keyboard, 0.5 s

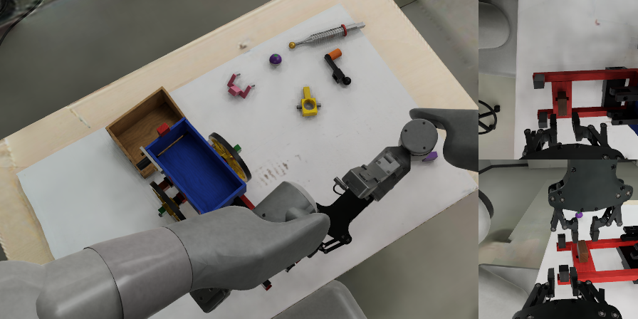R 121 933 150, -71 26 -65, -67 3 74, 20. L 53 903 138, 1 100 0, -68 1 73, 20. Camera 1038, 0 95 31, 100 0 0

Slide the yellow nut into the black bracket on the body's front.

R> d4 r5 w3 x1 L> x1
